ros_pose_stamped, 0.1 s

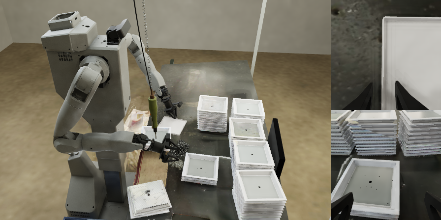R 451 -240 209, 94 1 -34, 1 -100 -1, 89. L 398 367 25, 45 -13 -88, -27 -96 0, 28. Camera 506 -1479 1349, -8 82 -56, 100 10 0
right_pose: {position: {x: 0.4511, y: -0.2399, z: 0.2090}, orientation: {x: -0.820, y: 0.001, z: -0.572, w: 0.008}}
right_gripper: {position: 0.0890}
left_pose: {position: {x: 0.3977, y: 0.3674, z: 0.0253}, orientation: {x: 0.961, y: -0.134, z: 0.238, w: 0.035}}
left_gripper: {position: 0.0276}

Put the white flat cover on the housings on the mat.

right_pose: {position: {x: 0.4521, y: -0.2399, z: 0.2110}, orientation: {x: -0.820, y: 0.001, z: -0.572, w: 0.008}}
left_pose: {position: {x: 0.4008, y: 0.3656, z: 0.0176}, orientation: {x: 0.962, y: -0.135, z: 0.236, w: 0.033}}
left_gripper: {position: 0.0270}
